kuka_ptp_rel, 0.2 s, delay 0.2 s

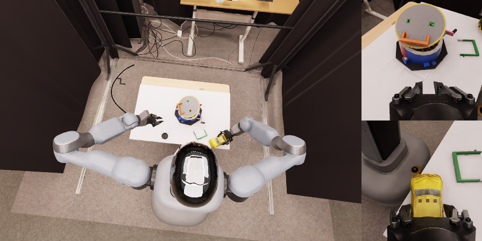R joints 7 35 -86 79 14 21 -46, 320 -246 26, -24 43 -87, 88 48 0, 66. L joints -17 -13 86 -110 -57 12 15, 398 203 161, 34 -54 -77, -85 -53 0, 23. Camera -1 42 1400, 31 2 -95, 10 -99 1

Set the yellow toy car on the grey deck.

R: PTP_REL {A1 4.11, A2 -2.01, A3 1.07, A4 5.32, A5 1.22, A6 -4.75, A7 -3.55}
R: GRIP(53.6)
L: GRIP(24.5)
